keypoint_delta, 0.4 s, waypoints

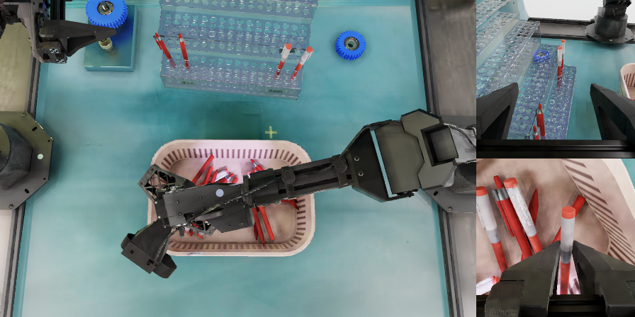R -90 741 87, -9 98 18, -81 -18 56, 9. L -187 524 342, 99 13 9, 9 -1 -100, 62. Camera 793, 2 98 21, 100 -2 0

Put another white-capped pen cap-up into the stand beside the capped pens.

R527423511486487554515481555 L500500500500500495499500504
